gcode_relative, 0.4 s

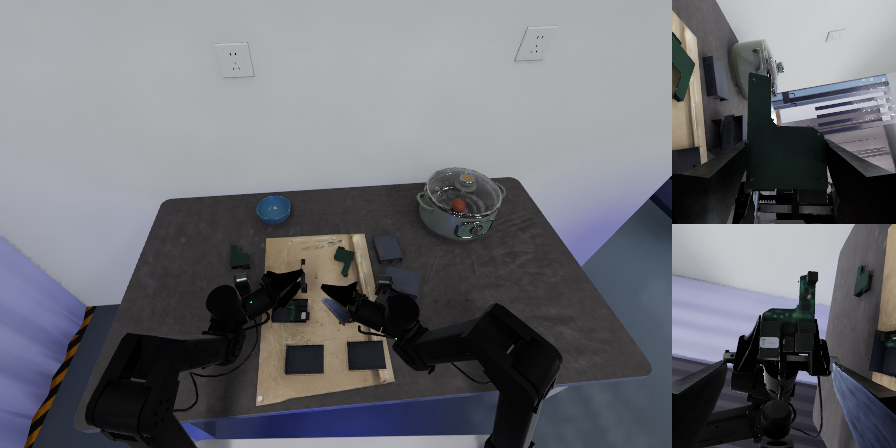R 332 36 171, 46 88 9, 17 1 -98, 85. L 380 99 172, 51 -86 3, -16 -6 99, 61. Camera -43 28 837, 67 -3 -74, -6 -100 -1

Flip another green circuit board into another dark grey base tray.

T1 G91 G1 X0.0 Y0.0 Z0.0 A0.0 B0.0 C0.0 S86.1
T2 G91 G1 X-3.2 Y-1.5 Z2.7 A-2.5 B0.2 C0.6 S19.5
